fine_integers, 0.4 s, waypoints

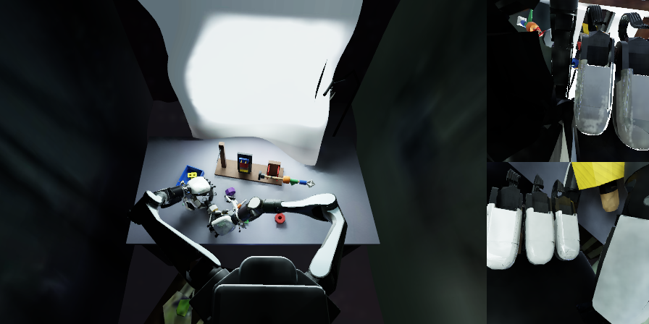R 291 189 29, 20 15 -97, 67 -75 3, 44, tips 42 111 74, 46 40 80, 22 79 11, 36 77 -2, 48 77 -19. L 362 249 25, -40 -49 -77, 74 -67 3, 25, tips 21 -98 80, 21 -46 81, 16 -73 18, 32 -72 8, 49 -71 -4. Camera -127 50 1248, 51 3 -86, 6 -100 0
29077,18862,2876,-28522,-10931,-3711,4443,4222,11088,7402,4552,4025,8045,2248,7867,1091,3571,7747,-235,4751,7650,-1904,36174,24928,2460,24727,10879,-8649,2465,2093,-9768,7994,2069,-4648,8142,1561,-7307,1786,3203,-7223,761,4871,-7125,-355

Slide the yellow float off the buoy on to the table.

26251,16118,2874,-28506,-10957,-3639,2698,4220,11103,7404,4552,4024,8045,2246,7866,1089,3571,7747,-235,4752,7650,-1903,36156,24895,2485,24727,10886,-8648,1007,2071,-9762,7998,2070,-4651,8141,1561,-7307,1786,3203,-7223,761,4871,-7125,-355
